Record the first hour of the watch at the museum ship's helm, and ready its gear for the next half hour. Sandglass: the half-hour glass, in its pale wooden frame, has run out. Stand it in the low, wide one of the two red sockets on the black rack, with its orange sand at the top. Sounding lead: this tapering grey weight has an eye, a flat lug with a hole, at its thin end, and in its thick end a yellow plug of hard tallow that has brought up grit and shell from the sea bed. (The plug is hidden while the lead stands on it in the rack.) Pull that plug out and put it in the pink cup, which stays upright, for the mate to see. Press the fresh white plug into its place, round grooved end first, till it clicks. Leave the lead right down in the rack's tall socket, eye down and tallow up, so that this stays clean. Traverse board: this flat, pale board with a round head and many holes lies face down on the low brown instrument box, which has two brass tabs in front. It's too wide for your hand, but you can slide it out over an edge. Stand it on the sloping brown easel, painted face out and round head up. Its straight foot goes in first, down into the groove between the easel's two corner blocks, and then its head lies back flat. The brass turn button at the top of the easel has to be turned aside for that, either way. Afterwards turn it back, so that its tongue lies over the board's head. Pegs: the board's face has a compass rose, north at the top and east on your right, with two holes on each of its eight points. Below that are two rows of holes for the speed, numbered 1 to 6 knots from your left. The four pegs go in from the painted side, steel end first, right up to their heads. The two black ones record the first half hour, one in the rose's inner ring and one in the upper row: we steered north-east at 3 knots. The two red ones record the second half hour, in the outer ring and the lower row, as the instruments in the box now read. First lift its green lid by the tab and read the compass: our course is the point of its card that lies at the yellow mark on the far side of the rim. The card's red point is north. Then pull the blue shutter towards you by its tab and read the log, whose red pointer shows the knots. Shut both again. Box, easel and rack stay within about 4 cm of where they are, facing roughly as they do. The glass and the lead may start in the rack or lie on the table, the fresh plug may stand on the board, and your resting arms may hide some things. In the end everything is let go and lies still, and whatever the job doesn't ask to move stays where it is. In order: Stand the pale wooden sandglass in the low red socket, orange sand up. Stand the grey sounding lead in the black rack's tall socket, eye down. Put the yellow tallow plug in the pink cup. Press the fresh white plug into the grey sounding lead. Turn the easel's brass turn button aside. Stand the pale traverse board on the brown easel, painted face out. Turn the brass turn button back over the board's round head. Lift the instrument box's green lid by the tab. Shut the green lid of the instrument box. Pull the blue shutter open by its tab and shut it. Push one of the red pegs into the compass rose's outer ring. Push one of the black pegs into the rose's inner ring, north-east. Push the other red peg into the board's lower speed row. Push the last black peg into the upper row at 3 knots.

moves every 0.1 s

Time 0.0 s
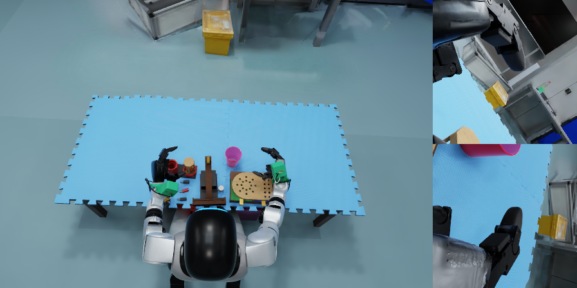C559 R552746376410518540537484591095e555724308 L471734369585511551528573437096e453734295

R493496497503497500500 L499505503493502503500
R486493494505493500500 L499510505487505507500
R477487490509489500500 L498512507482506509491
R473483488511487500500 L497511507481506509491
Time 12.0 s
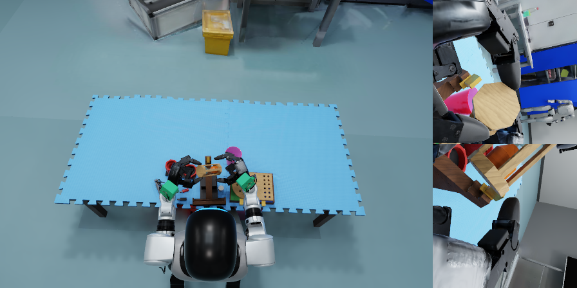C559 R508732358401512496491452587065e543736296 L491721351599487503509548413044e463739284

R500500500500499500460
R500500499499499500460
R500500499500500500460
R501500500500500500460
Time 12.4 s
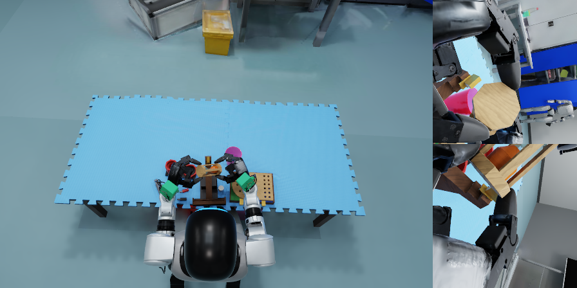C559 R508732358401512495490452587044e543736296 L491721351599486503509548413044e463739284

R501500500500500500460
R500500500500500500460
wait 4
L500501500500500500524
L500501500500500500524
L500501500500500500520
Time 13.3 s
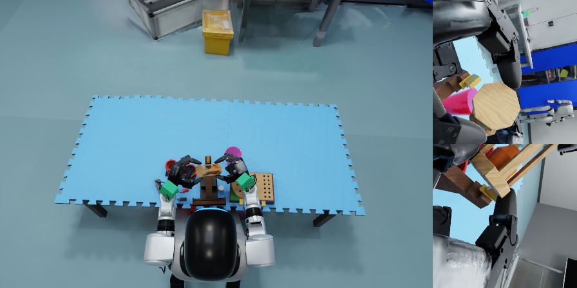C559 R508732358401512495490452587044e543736296 L491721351599486503509548413051e463739284

L500500500500500500514
L500500500500500500510
L500500500500500500508
L500500500500500500506
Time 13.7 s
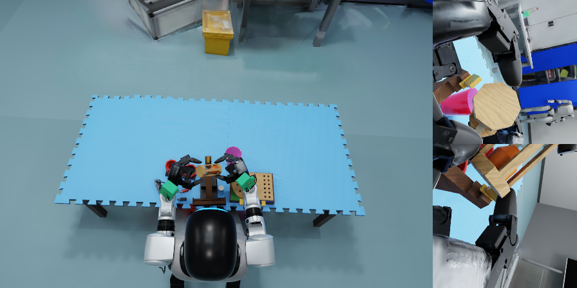C559 R508732358401512495490452587044e543736296 L491721351599486503509548413057e463739284

L500500500500500500505
L500500500500500500505
L500500500500500500505
L500500500500500500505
L500500500500500500505
L500500500500500500505
L500500500500500500505
L492501500500500500505
L484502499
R497499498505500494490 L476502498
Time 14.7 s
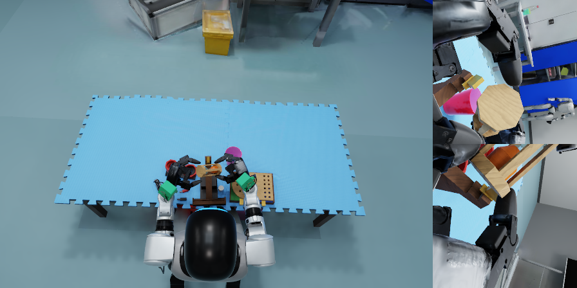C559 R508732358401512495490452587044e543736296 L489722351599487502508548413058e462739283

R493499496509500488490 L472501497
R489499495513500482490 L470499488500497500500
R487499495515499480490 L468496480500496500500
R488500496514499481490 L468492472500495500500
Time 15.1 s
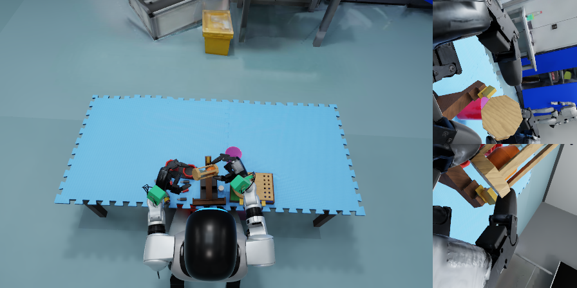C559 R505732357405531498480444580044e544736295 L479723346599488505510547412058e458739279

R489501497513500482490 L469489471500496500500
R491500498511500486490 L475489475501496500500
R491500499511500485490 L475488475501496501500
R490500500512500484490 L474489473500495501500
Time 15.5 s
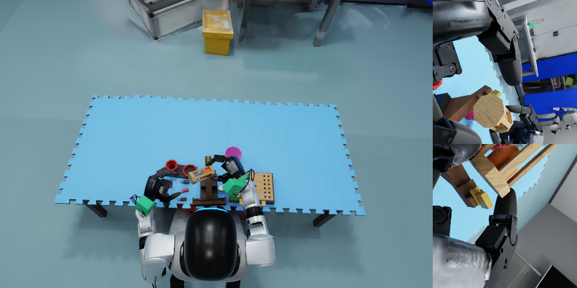C559 R501732356412547502469438572044e545735296 L471720337599489509513546412058e455737270

R489500500514500482490 L480491480500496501500
R488500501515500481490 L489493491
R488500502515499480490 L495496498
R488500502515499481490 L496499499
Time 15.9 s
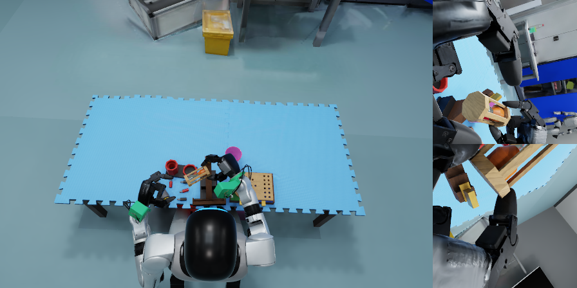C559 R497732356424565510453436561044e545734298 L467718333599489511515547413058e453736266

R489501503515499481490 L497499499
R489502504515499481490 L497499500
R490502505515499481490 L497500500
R490502506515499481490 L498500500
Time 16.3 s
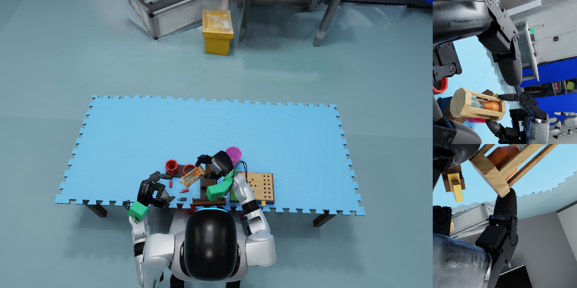C559 R493732357440578520437439549044e545733301 L467718333599489511515547413058e453736265

R490502507515499481490
R489502508515499482490
R489502509515499482490
R490503510515499482490
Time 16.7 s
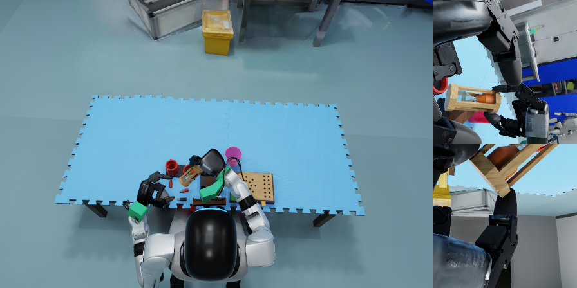C559 R488733359457585532423448536044e544730305 L467718333599489512515547413058e453736265

R490503511514499482490
R489503511514498482490
R488502511514498482490
R489503511514499482490
